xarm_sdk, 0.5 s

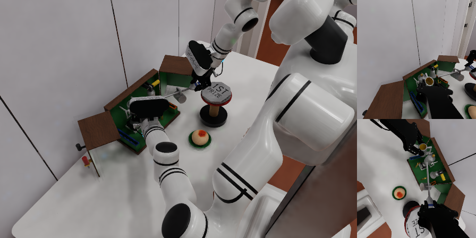R 336 -67 196, 38 -2 -92, 81 -48 34, 24. L 425 126 195, 69 -59 -42, -69 -71 -13, 32. Camera 6 583 849, 34 -56 -76, -85 -53 0
right.set_servo_cartesian([335.7, -66.5, 196.5, 159.7, -9.6, 62.6])
right.set_gripper_position(326)
left.set_servo_cartesian([425.3, 126.4, 195.0, -162.0, -64.1, -60.6])
left.set_gripper_position(434)

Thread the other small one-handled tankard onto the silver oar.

right.set_servo_cartesian([335.9, -66.7, 196.6, 159.7, -9.6, 62.5])
right.set_gripper_position(217)
left.set_servo_cartesian([414.1, 110.3, 183.8, -159.6, -66.6, -63.3])
left.set_gripper_position(286)
